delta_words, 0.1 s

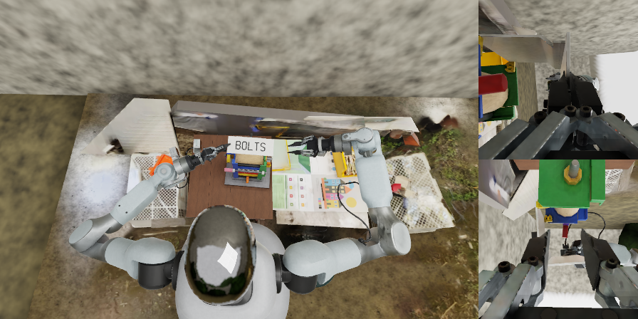R 217 987 390, -86 50 8, -9 0 -100, 28. L -47 958 399, 91 -5 42, -1 -100 -10, 3. Camera 1337, 0 94 33, 100 0 0

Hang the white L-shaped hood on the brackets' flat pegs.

R right 0 open 1 L left 1 down 4 near 4 tipaway 3 close 3
